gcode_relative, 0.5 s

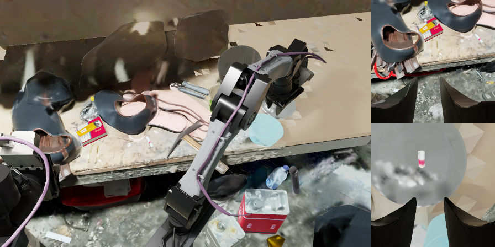R -35 -726 44, -12 -32 -94, -95 31 2, 36. L 261 -96 239, 56 -76 -33, -80 -59 0, 30. Camera -182 10 854, 35 -50 -80, -81 -58 1

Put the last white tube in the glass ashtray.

T1 G91 G1 X48.7 Y108.2 Z48.4 A0.4 B0.1 C21.7 S36.9
T2 G91 G1 X0.0 Y0.0 Z0.0 A0.0 B0.0 C0.0 S29.7
